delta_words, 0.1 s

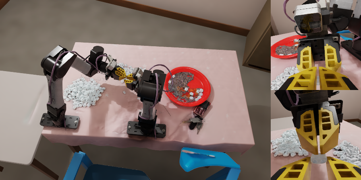R -48 1049 705, -90 9 42, 42 2 91, 20. L -62 1026 713, 91 7 -42, -42 7 -91, 3. Camera 1162, 0 85 52, 100 0 0

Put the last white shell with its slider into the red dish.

R up 1 tipaway 0 close 7 L left 1 down 21 near 1 tipnear 2 ccw 1 tipleft 2 close 1
